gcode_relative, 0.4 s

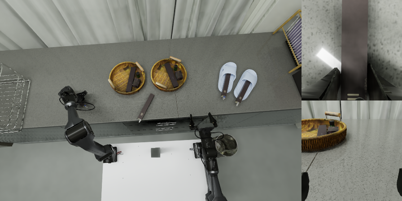R 180 -277 82, 99 5 -13, 5 -100 -1, 100. L 343 483 18, 26 22 -94, 65 -76 0, 27. Camera -43 -8 1017, 33 2 -94, -5 -100 -3

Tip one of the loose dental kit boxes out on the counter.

T2 G91 G1 X6.4 Y-6.7 Z27.6 A0.1 B-0.4 C-1.7 S25.3
